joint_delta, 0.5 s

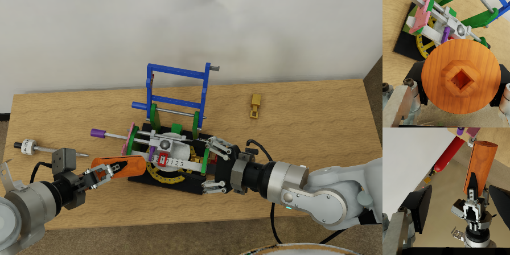R joints 56 44 -118 128 -142 -8 -27, 383 44 498, 42 84 -34, -79 16 -60, 68. L joints 41 3 11 -126 -130 12 -8, 393 193 435, 51 -56 -65, 3 -75 67, 48. Camera 129 45 1214, 41 -3 -91, -6 -100 0

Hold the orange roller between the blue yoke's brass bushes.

R500501500502502501501501 L483371496580664568710455
